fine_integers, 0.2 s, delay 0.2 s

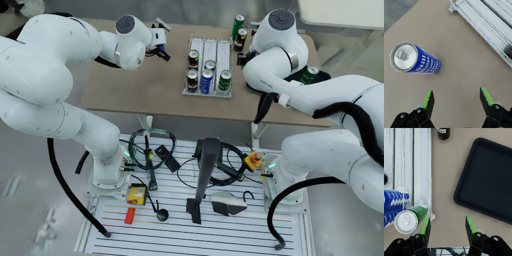R 347 -186 193, 35 0 -94, 0 -100 0, 61. L 476 229 99, 47 -17 -86, -55 -82 -14, 84. Camera -305 16 907, 43 3 -90, 8 -100 1
34665,-18578,19250,30898,-36,5580,6148,47598,22908,9908,28725,-9302,8127,8356

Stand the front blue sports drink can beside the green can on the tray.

33609,-12509,19050,30906,-103,5500,6108,47598,22908,9909,28725,-9302,8128,8419
